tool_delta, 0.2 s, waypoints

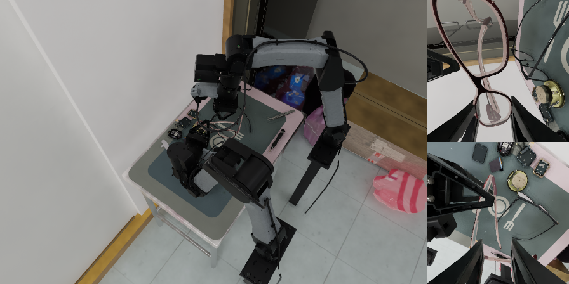R 31 789 585, -12 99 -2, 7 3 100, 35. L -21 849 570, 35 6 93, -10 99 -2, 40. Camera 970, 0 86 52, 100 0 0

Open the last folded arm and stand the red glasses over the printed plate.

R504500509500499497499 L500500500500500500493
